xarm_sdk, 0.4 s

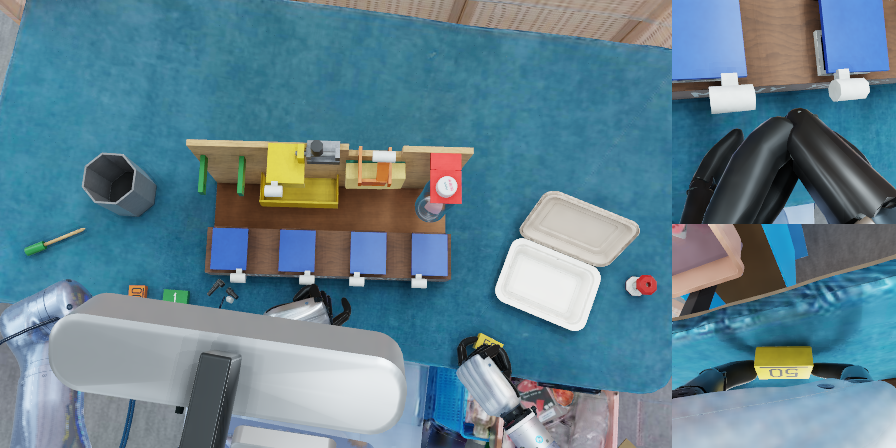R 232 -323 18, 53 -17 -83, 32 95 0, 44, tips -18 90 122, -34 122 144, -35 76 91, -47 74 74, -60 69 60. L 269 -11 83, 41 -30 -86, 1 -94 34, 59, tips 12 86 131, 30 131 150, 31 83 91, 43 85 73, 56 79 58. Camera 228 -37 1107, 17 3 -98, 16 -99 0
right.set_servo_cartesian([232.1, -322.6, 17.6, 179.7, 33.6, 161.4])
right.set_gripper_position(363)
right.move_thumb(-18.3, 89.5, 122.2)
right.move_index(-34.1, 122.0, 144.5)
right.move_middle(-34.7, 76.3, 90.9)
right.move_ring(-47.1, 74.2, 74.4)
right.move_little(-60.5, 69.4, 60.0)
left.set_servo_cartesian([269.5, -10.6, 82.7, 158.6, -22.2, 9.2])
left.set_gripper_position(496)
left.move_thumb(12.1, 86.3, 130.6)
left.move_index(30.2, 131.0, 149.7)
left.move_middle(30.6, 83.3, 90.8)
left.move_ring(43.0, 84.6, 72.8)
left.move_little(56.4, 78.7, 58.2)

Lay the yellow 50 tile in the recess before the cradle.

right.set_servo_cartesian([232.9, -321.3, 27.4, 179.7, 33.7, 161.9])
right.set_gripper_position(228)
right.move_index(-34.1, 121.7, 144.4)
left.set_servo_cartesian([276.9, -8.9, 82.4, 158.6, -22.0, 9.2])
left.set_gripper_position(537)
left.move_thumb(12.0, 86.4, 130.5)
left.move_index(30.2, 130.4, 149.6)
